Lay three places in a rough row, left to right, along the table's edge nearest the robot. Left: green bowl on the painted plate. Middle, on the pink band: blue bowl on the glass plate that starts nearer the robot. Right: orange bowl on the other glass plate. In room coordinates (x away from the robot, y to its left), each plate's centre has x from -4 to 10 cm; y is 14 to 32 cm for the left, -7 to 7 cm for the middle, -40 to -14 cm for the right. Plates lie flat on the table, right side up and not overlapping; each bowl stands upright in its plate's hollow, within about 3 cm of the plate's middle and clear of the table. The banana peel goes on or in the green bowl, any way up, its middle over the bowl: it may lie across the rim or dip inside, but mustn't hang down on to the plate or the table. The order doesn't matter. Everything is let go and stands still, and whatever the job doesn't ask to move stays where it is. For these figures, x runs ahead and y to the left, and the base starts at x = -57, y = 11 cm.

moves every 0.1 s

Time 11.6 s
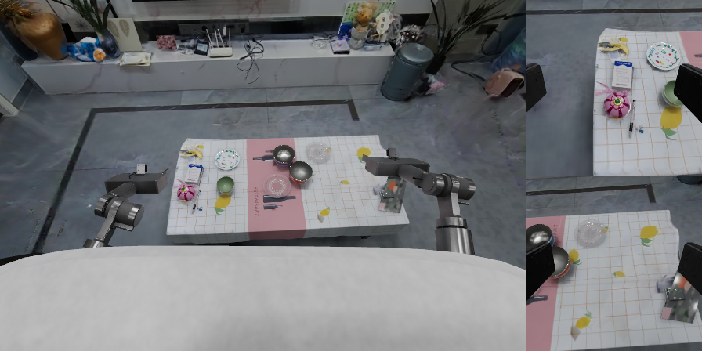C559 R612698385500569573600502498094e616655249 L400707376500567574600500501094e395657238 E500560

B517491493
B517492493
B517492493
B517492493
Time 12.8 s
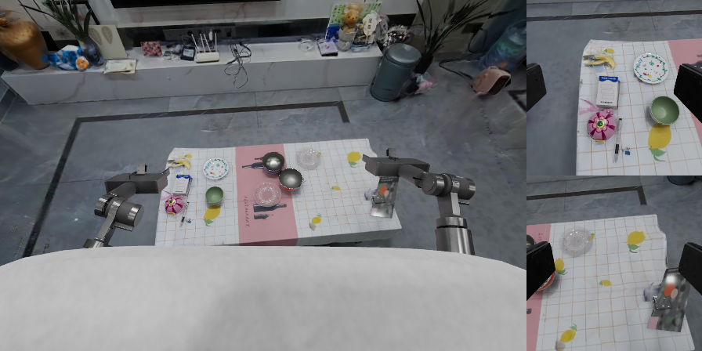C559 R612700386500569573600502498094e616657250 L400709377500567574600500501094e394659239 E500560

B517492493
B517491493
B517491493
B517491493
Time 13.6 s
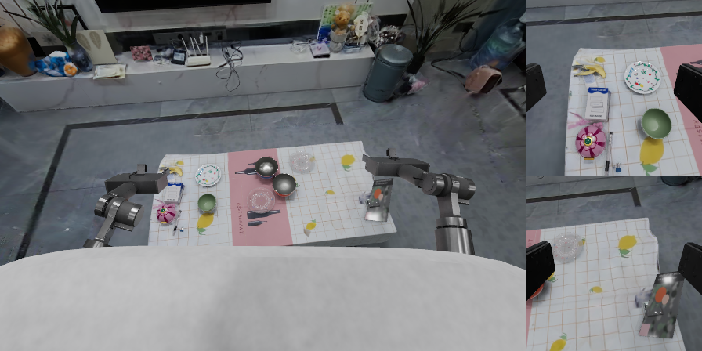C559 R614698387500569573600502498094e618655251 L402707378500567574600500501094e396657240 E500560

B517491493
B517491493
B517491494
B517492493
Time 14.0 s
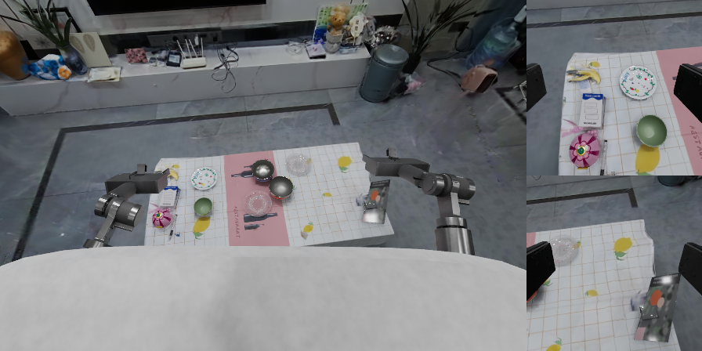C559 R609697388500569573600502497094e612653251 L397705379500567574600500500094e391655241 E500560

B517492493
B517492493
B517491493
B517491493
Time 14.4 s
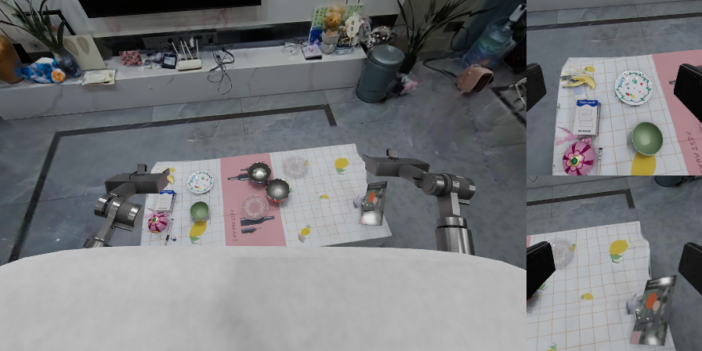C559 R606696387501569573600502497094e608653251 L393705380501567574600500499094e386655242 E500560

B517491493
B517492494
B517492493
B516492493
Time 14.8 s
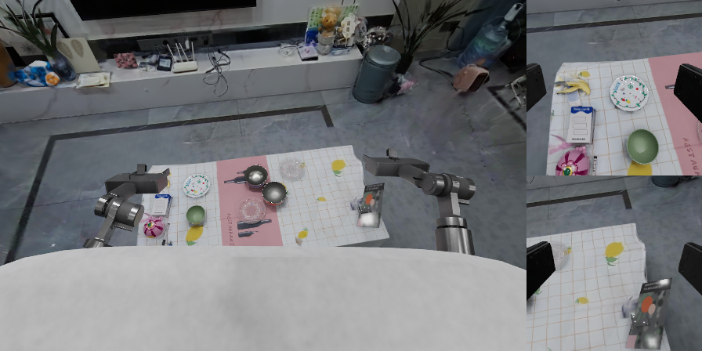C560 R609699385499569573600502498094e614655249 L397707375499567574600500501094e393658237 E500560

B516491493
B512493495
B508496497
hold
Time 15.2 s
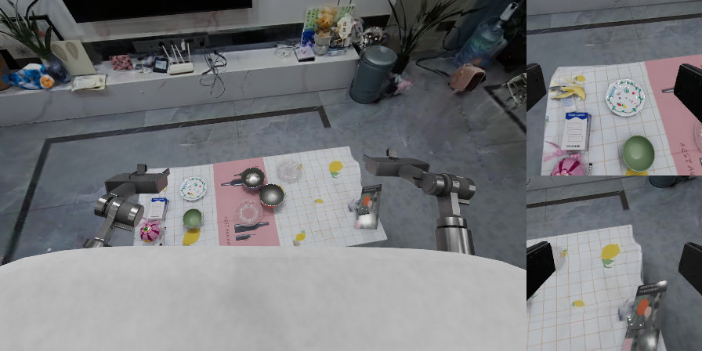C560 R607698387500569573600502498094e611654251 L395706377499567574600500501094e390657239 E500560

hold
hold
hold
R498502501500500501500e499500501
R494509503498501504500e498499505
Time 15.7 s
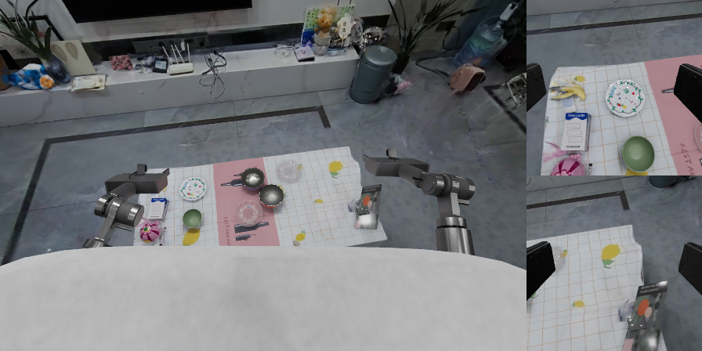C560 R608700385498569572600504499094e613655249 L396707373499567574600500502094e392658235 E500560

R486519505496501507500e495498511
R479526507495502511500e492498515
R472532507493503514500e489497519
R466535508492503516500e488495523
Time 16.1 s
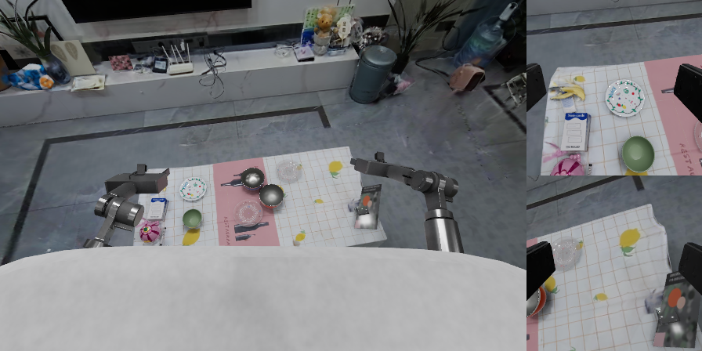C560 R598713387488574566598521494094e610654256 L396707373499567574600500502094e392658235 E500560

R460536508491504518500e487494526
R455536505490504519500e485493527
R451534503489505519500e484491528
R449532501488506518500e484490528
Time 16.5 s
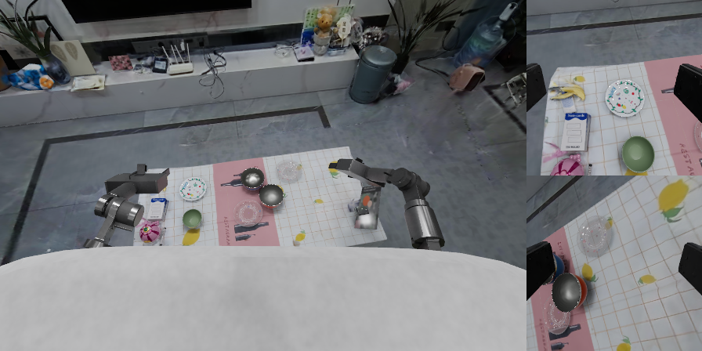C560 R578730388471578555587546481094e604651267 L396707373499567574600500502094e392658235 E500560

R449528499488506518500e485489528
R451523496489506517500e485489525
R454519494489506515500e486489523
R458516492489505513500e488489521
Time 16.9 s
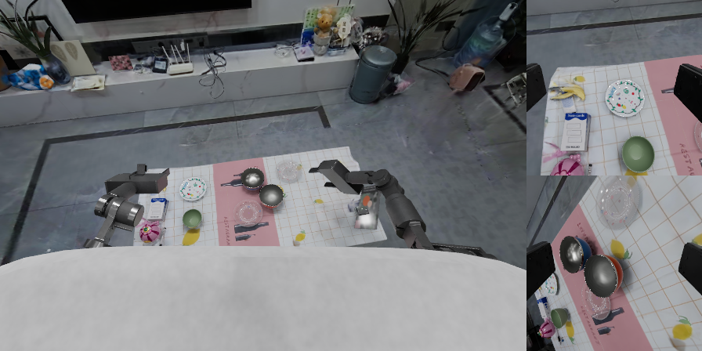C560 R558740385456578544571560464094e598647278 L396707373499567574600500502094e392658235 E500560

R463512492491505511500e489490518
R471509493493504509500e491492514
R479506494494503506500e493493511
R488502497496502503500e496496506
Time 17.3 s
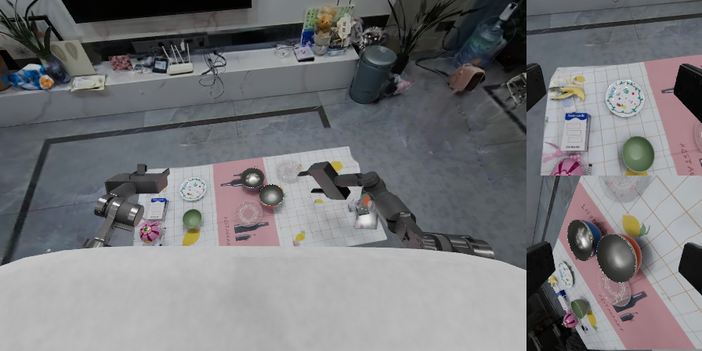C560 R547744382449577538562563454094e594643283 L396707373499567574600500502094e392658235 E500560

R495500499e498499502
hold
hold
hold
hold
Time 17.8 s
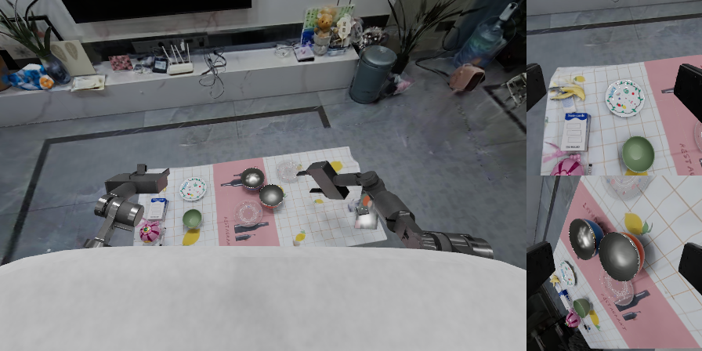C560 R546744382449577538562564453094e594642285 L396707373499567574600500502094e392658235 E500560

R500504504500500500460 L500502504
R499509509500500500460 L500503507
R499509511500500500460 L500503508
R499507511500501500460 L500504508
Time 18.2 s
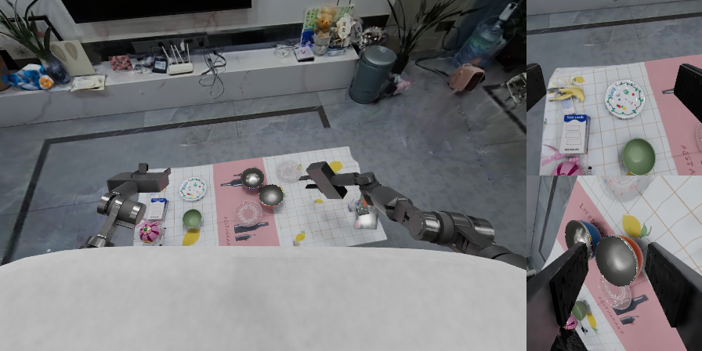C560 R545748385449577538562563454034e594636295 L397709375499567574600500502094e392659237 E500560

R499506513500501501476e500508510 L500504508
R499510511501500500492e500517505 L500505508
R499511510 L500505508
R499511509 L500505508
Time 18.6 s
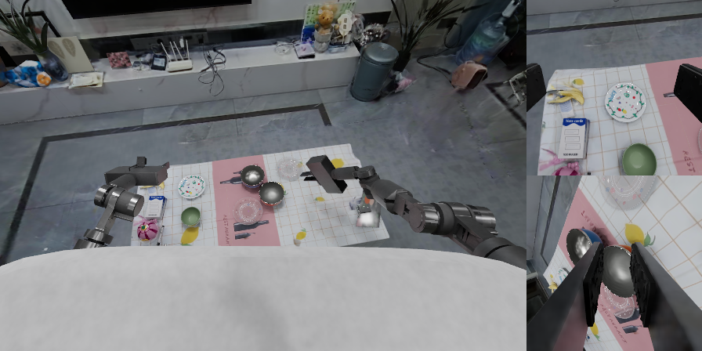C559 R546743394449577539561564453019e594632302 L397703383499568574600500501094e392657246 E500560

R499512510 L500506508
R499511510 L500506509
R499511510 L500506509
R499511510 L500505508
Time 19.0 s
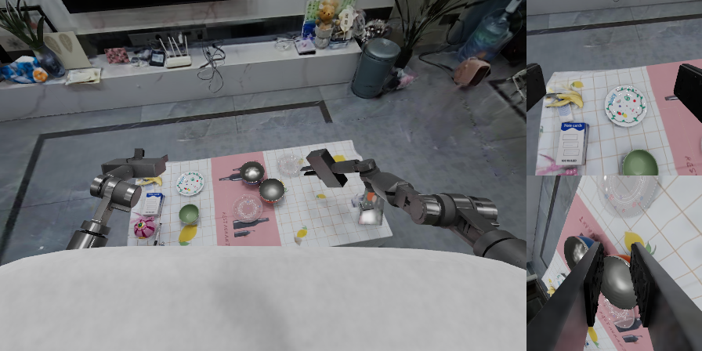C560 R547738397450577540561564453019e595628304 L398695386499568574600500502094e392656250 E500560

R499511510 L500505508
R499511510 L500505508
R499511510 L500506508
R499511510 L500506508
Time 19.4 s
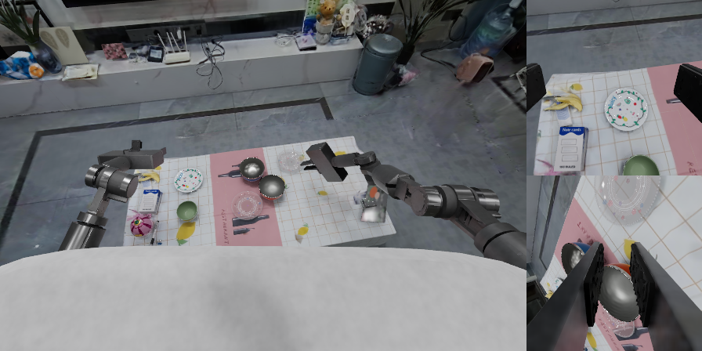C559 R545734400450577540561564453019e593625306 L397690388499568574600500501094e390655253 E500560

R499511510 L500505508
R499511510 L500506508
R498511510 L500506509
R499511510 L500505509
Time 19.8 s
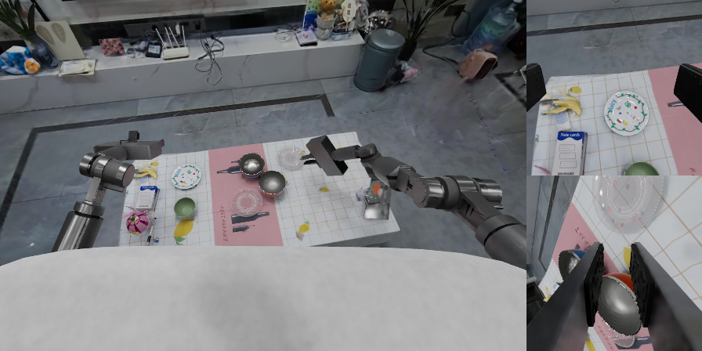C560 R542733404450577540561564453019e590625309 L394686392499568574600500501094e386657259 E500560

R499511510 L500505508
R499512510 L500505508
R499511510 L500505508
R499511510e501521504 L500505508
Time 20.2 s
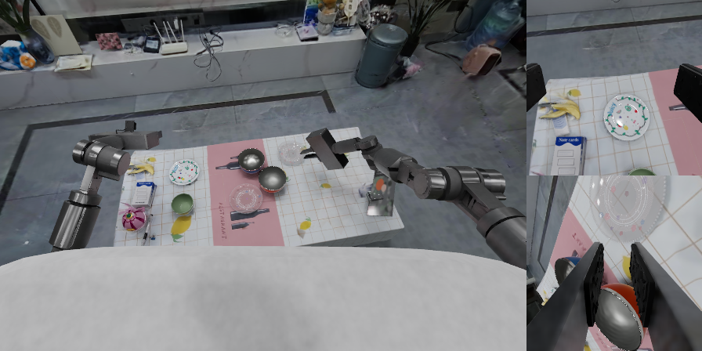C560 R546725405450577540561564453019e594618309 L398674392500568574600500501094e390653263 E500560

R499511511e501522504 L500506508
R499512510 L500506509
R498511510 L500505508
R499510509e502520504 L500504507
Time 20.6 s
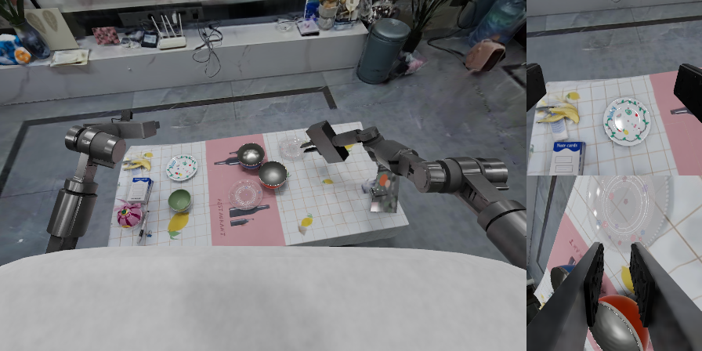C558 R545716416450577539561564453019e593611319 L399663402499568574600500502094e390647275 E500560

R500507506e501512502 L500504505
R500507505 L500504505
R499507506 L500502505
R500508507 L500504505
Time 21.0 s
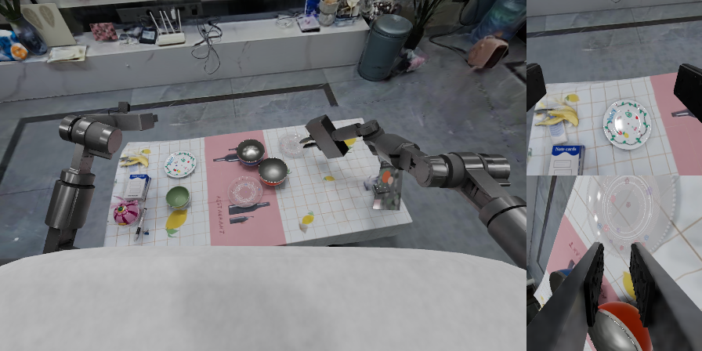C560 R538715415449577539561564454019e587612317 L392661400499568574600500502094e384649275 E500560

R499507506e498516500 L500503505
R499505505e497516499 L499503504
R500506503 L499503504
R500505504 L500503503
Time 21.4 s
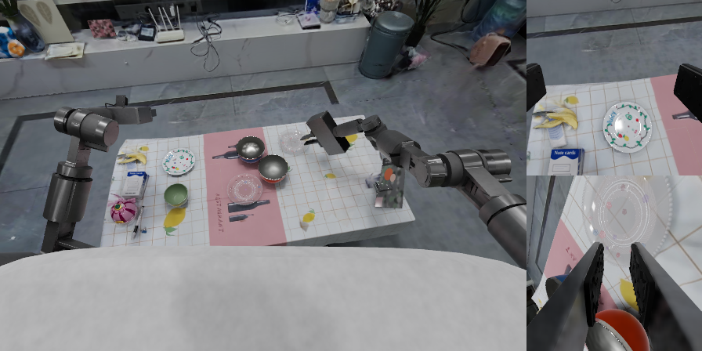C560 R542706416450577540561564453019e589606316 L395650401499567574600499501094e386641279 E500560

R499505504 L501502503
R499504503 L500502503
R500504503 L500502503
R499503503e498507501 L500502502e505507506
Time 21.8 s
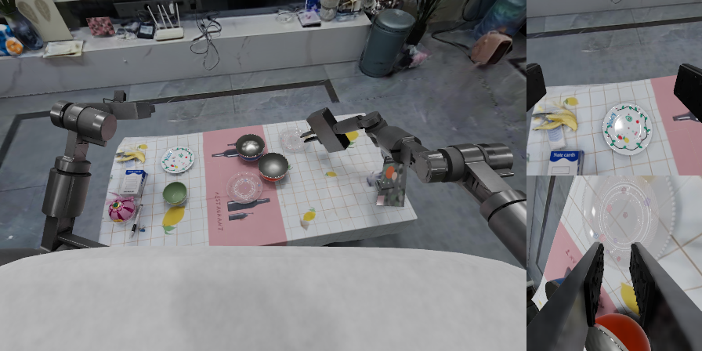C559 R542710421450577540561564453019e590609321 L396653405499567574600500501094e387646284 E500560

R500503503 L500502502e505505503
R500503502 L500501502
R499503503 L500502502
R499503502e498509500 L500501501
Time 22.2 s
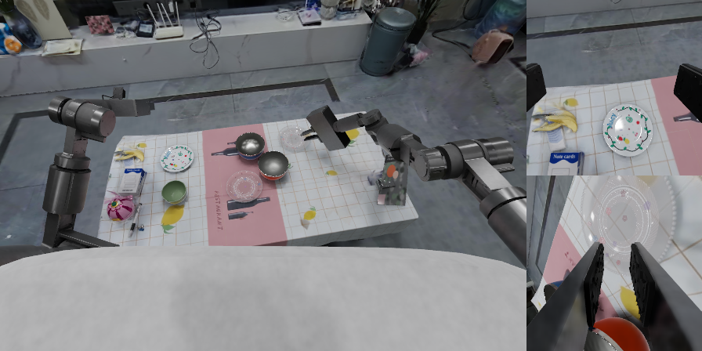C559 R542709425450577540561564453019e588610325 L396652410499567574600500501094e387646289 E500560

R500503502 L500502502
R500503502 L500502502
R500503503 L500502502
R499502502 L500502502
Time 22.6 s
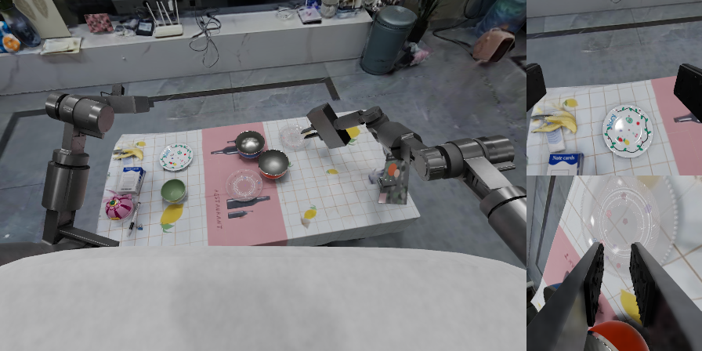C560 R545706419450577540560564452019e590607317 L398648405500567574600500500094e389643286 E500560

R499503502 L500501502
R500503502e495507500 L500501501
R500502502e495506499 L500502501
hold
